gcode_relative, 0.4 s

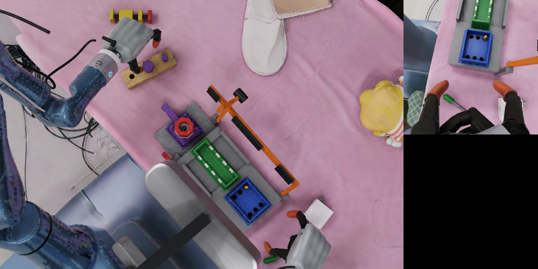R 336 -139 107, -9 45 -89, 99 16 -2, 73, tips 29 86 131, 23 148 140, 4 69 73, -14 77 68, -33 79 67. L 386 361 85, 9 -24 -97, 94 33 1, 54, tips -17 86 128, -3 132 151, 7 71 81, 25 77 72, 45 80 77. Camera 223 -9 1374, 10 11 -99, 74 -67 0

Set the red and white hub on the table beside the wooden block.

T1 G91 G1 X0.0 Y0.0 Z0.0 A0.0 B0.0 C0.0 S79.4
T2 G91 G1 X-15.2 Y-51.9 Z6.6 A0.2 B0.3 C-5.9 S61.7
